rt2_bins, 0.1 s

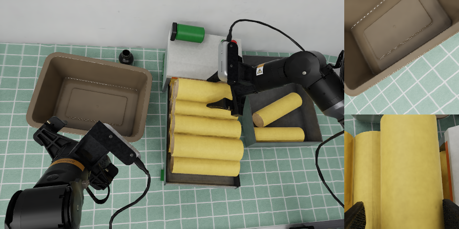R 396 -9 194, 13 52 -85, 99 -12 8, 64. L 266 289 234, 53 -1 -85, -61 -70 -37, 99. Camera 156 206 733, 31 -19 -93, -7 -98 17

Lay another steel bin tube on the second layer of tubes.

0 127 122 137 131 130 117 65 128 128 128 128 128 128 0
